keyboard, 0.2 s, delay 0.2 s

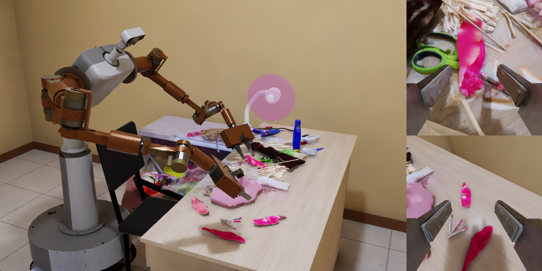R 136 663 1264, 70 68 23, 26 6 -96, 52. L 214 787 1880, 43 72 -54, -78 0 -62, 54. Camera 824, 0 34 94, 100 0 0

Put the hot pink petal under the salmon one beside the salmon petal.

L> f1 x16
